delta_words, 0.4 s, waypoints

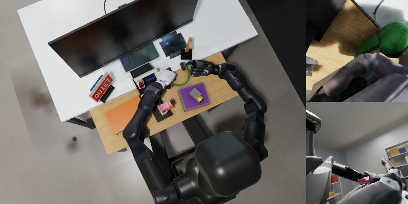R 194 1164 385, -57 -61 -55, -79 24 56, 83, tips 18 71 174, 19 167 186, 0 92 117, -19 97 120, -36 104 117. L 117 1410 394, 41 91 -6, 37 -11 92, 24, tips -3 96 163, -2 140 175, 10 97 113, 24 100 112, 41 104 109. Camera 1456, 0 98 20, 100 0 0

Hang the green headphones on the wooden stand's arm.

R right 22 down 21 near 28 tipnear 17 ccw 3 tipleft 7 open 6t500500500i500500500m500500500 L up 1 tipaway 0 open 6t500501500i500499500l500500500
